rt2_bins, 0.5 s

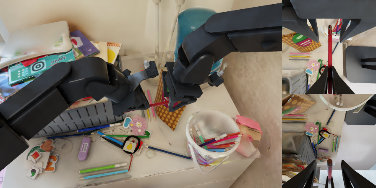R 470 -58 270, -1 27 -96, -100 -2 0, 46. L 466 10 274, 2 -64 -77, -100 -3 0, 7. Camera 114 82 765, 62 -11 -78, -17 -98 0

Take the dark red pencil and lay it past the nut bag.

0 129 128 129 129 127 126 196 128 128 128 128 128 128 255
